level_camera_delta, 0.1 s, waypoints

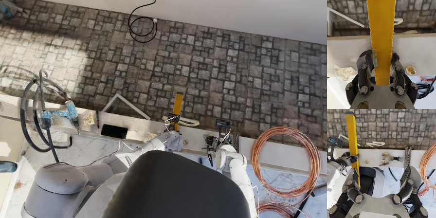R 266 980 109, 4 87 50, 99 4 -15, 120. L 59 1199 166, 6 94 33, 98 0 -19, 50. Camera 1214, 0 97 25, 100 0 0

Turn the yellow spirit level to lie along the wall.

R500501500500501499500 L502498502500500499459
